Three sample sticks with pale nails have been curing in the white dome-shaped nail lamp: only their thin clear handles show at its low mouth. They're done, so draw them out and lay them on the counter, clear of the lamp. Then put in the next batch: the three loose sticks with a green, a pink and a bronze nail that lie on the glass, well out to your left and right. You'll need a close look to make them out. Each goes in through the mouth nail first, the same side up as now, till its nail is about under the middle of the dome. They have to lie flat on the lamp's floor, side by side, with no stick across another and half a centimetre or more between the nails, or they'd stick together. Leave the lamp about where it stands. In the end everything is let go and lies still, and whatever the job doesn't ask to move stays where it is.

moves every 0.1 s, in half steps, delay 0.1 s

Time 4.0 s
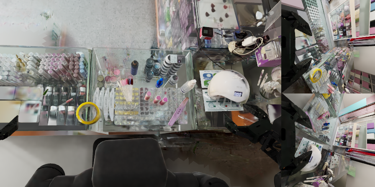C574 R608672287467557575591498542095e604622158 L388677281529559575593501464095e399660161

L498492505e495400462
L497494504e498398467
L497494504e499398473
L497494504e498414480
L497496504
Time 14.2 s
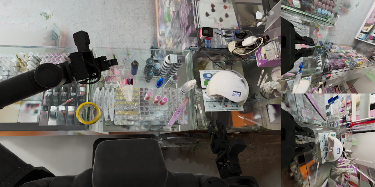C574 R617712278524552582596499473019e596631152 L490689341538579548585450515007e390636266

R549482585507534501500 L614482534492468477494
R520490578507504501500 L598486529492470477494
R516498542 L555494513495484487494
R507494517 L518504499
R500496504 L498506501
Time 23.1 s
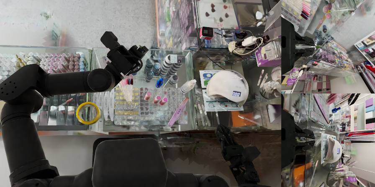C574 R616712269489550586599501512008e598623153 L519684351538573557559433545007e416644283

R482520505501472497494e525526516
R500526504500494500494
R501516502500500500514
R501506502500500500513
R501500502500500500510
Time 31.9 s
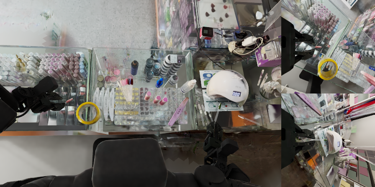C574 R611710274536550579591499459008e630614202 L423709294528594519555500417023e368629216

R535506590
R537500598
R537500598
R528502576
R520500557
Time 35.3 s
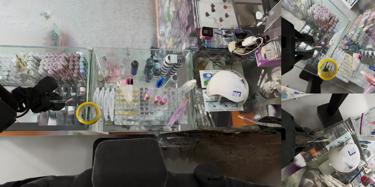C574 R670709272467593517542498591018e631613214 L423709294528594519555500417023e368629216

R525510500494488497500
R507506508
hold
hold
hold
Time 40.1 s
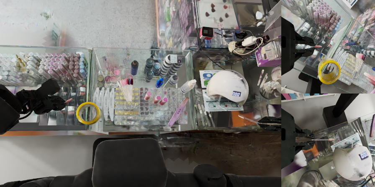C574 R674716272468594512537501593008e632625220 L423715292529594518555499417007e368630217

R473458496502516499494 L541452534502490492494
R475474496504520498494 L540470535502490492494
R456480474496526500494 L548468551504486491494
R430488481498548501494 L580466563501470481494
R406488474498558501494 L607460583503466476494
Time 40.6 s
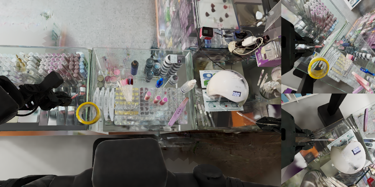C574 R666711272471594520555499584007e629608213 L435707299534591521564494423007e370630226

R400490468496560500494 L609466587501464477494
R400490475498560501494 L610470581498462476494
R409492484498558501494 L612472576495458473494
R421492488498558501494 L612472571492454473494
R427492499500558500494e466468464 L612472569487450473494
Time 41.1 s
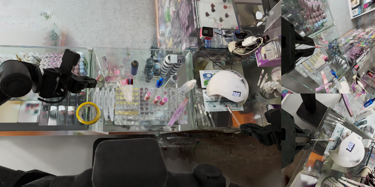C574 R642711267488594532594500535007e617584202 L468697321546581536585472455007e377632249

R428492501500560500494e474478464 L614472568485448472494
R426490511503558501494 L614474568484444470494
R429492507503558501494 L618474566483442468494
R434494504503554501494 L620472562481442469494
R438494504501548502494 L622470561481442469494
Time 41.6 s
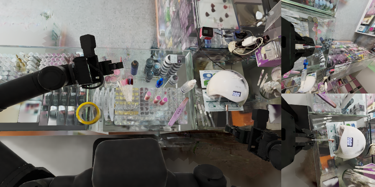C574 R624710267507594534598500480007e612579197 L498689339544575549583446509007e392638267

R457494505500534500494 L613470557484444470494
R472496506502522499494 L602474549486448471494
R487498505503512501494 L569482535491466480494
R493498504 L541488521496482489494
L510492518500488496494
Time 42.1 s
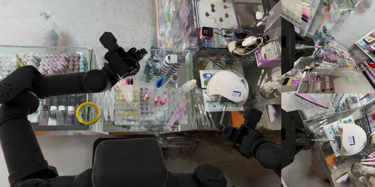C574 R618710268513594532593500463007e611579196 L519683349540573556561434543007e414644282

L502496508
L495498507
L497498506
L497498506
L497498506
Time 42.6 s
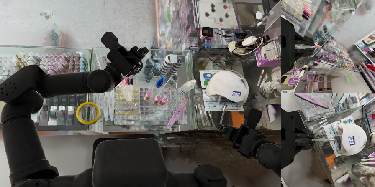C574 R618710268513594532593500462007e612579196 L520683350539572557560433544007e416645283

L496500505
L497500504
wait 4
R511502519500496500494
R519506540
R525510566497496499494
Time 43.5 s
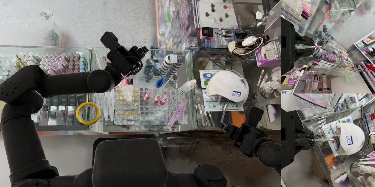C574 R620709272513593533593500463007e614582199 L519683350539572557560433544007e416645283

R529514582497494499494
R530514593
R529516587
R520514566
R513514545
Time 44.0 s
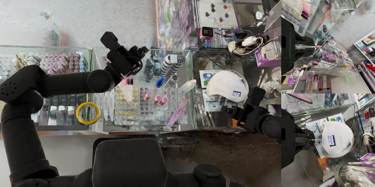C574 R628711291513594533594499465007e622590210 L519683350539572557560433544007e416645283

R507516526
R505520518
R501514506498500501514
R497508499498500501512
R498502496498500501509e504508495
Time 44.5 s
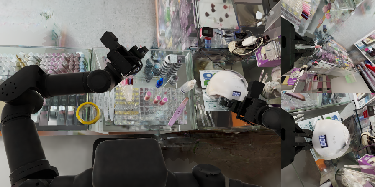C574 R630714298512594533594500465015e625595215 L519683350539572557560433544007e416645283

R498504496e503508494
hold
R498504496
R500502496
hold
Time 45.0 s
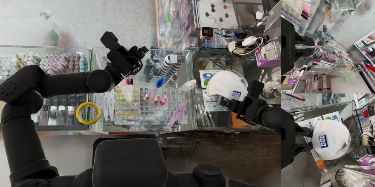C574 R630714297512594532594500465017e625595214 L519683350539572557560433544007e416645283

hold
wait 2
R494486485
R488472470
R464450467503490501509
R438438470505480502509
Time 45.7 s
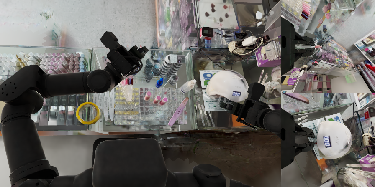C574 R625710292510594532595501468019e622591210 L519683350539572557560433544007e416645283

R414430492508466502506
R398430514509456504500
R390426524516450505500
R388428520523448505500
R387430514532446508500
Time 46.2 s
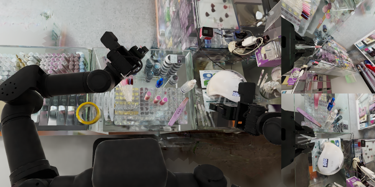C574 R599693293490590543599507508025e617585199 L519683350539572557560433544007e416645283

R383432511535446510500
R381436512540448510500
R381440515546446509500
R382450530548450508500e528568471
R384458547549456505500e545574512
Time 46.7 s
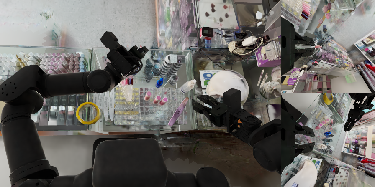C574 R569678298460569560583499556025e618594190 L519683350539572557560433544007e416645283

R386474571546464497500
R396490584542476489500
R396504589538488477500
R397514590535498467500
R391514575533504459500
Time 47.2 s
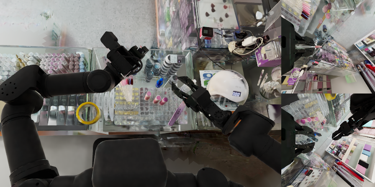C574 R550677318460553575570465562025e628614210 L519683350539572557560433544007e416645283

R390512562531510456500
R401502545524506464500e407652717
R413496533517502473500e398600667
R441494516509498491500
R475498504
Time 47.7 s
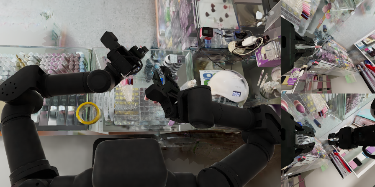C574 R532680331483546587558433546025e618647257 L519683350539572557560433544007e416645283

hold
hold
hold
R494504515
R489508526501502502500
R487510530501504502500
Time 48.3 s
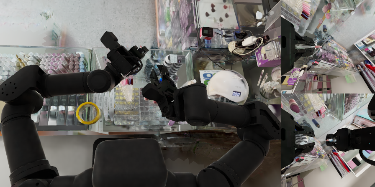C574 R531680334483544588559433545025e615649260 L519683350539572557560433544007e416645283

R485512526
R486508524
R488504520
R492500511500500500475
R497500504500500500475
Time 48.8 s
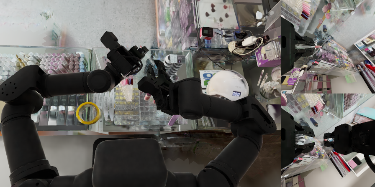C574 R528682339484544588560433544021e611651263 L519683350539572557560433544007e416645283

R500500500500500500483
R500500500500500500494
R500500500500500500494
R500502500500500500494
hold
Re503490501
Re503490501
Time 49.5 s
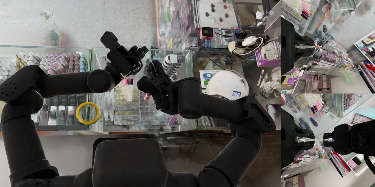C574 R527682339484544588560433544008e611651264 L519683351539572557560433544007e416645283

hold
hold
hold
L502498499500500500524
L502498499500500500524
L500498500500500500520
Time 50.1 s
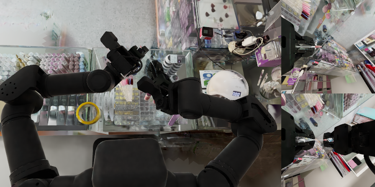C574 R528682339484544588560433544008e611650264 L519683351539572557560433544015e416645282

L502498499500500500509
L492482486
L483466473
R518494483504496511494 L447452470
R535490467507492526494 L416452471
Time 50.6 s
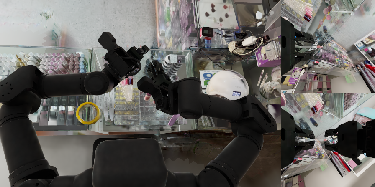C574 R527681338480542589562435545008e615646256 L515677346539572557560433544030e410643280

R572494436506490536494 L395462480
R594500410501488543494 L393470483
R613508390498492533494e555312283 L416480491
R621512375496494527494e509302311 L440490494
R622512365497498520493e476318347 L474498494
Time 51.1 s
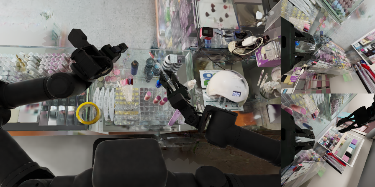C574 R543676321460527588575456548008e630623221 L493670343539572558560433543030e394640270

R625514361499502514493e456346383 L491502496
R624522369497508506493e451384415 L502504495
R618528383495514503493 L500506496
R613520398496518505493 L500506496
R613520402496522505493 L500506496e501514497
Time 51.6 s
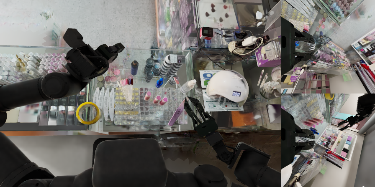C574 R569676291462521590582463544008e624597199 L491670343538572558560433544030e392639268

R615532414491530509493 L501504497e502514499
R618542424486538517493 L500500500
R612564441477542521493
R608584455470546523493e512520505
R602590461471548522493e514526508
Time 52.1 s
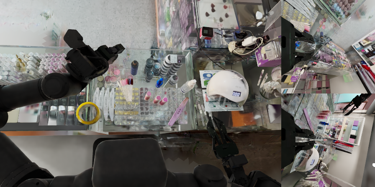C574 R599688274491531595597481516008e622596196 L491670342539572557560433544030e392641267

R602586461475550521493
R597580470479548520493
R594574472481546519493
R567554482486534517493
R543538488492524511493
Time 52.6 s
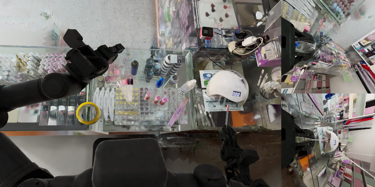C574 R625707267523548585597498475008e626602199 L491670342539572557560433544030e392641267

R520518496497512506493
R502508499e499502494 Le503510501
Le503510501
L504502500
hold
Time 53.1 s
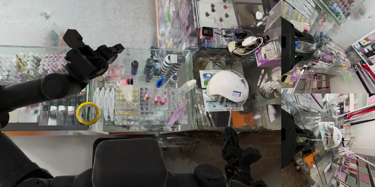C574 R628709266526550583595500470008e627604200 L491670342539572557560433544030e392642267

hold
hold
hold
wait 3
R505502522
R512506543
